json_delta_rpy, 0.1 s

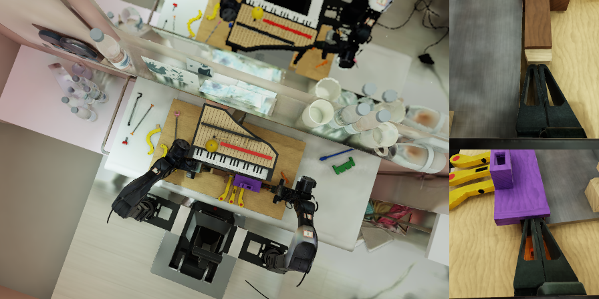R 310 -139 103, -2 93 -37, 100 0 -6, 0. L 289 107 84, 7 -85 -52, -100 -9 1, 0. Camera 329 46 1296, 6 2 -100, 36 -93 0

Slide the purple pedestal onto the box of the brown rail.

{"right": {"position": {"x": -0.1, "y": 0.5, "z": 0.4}}, "left": {"position": {"x": -0.1, "y": -0.5, "z": 0.1}}}
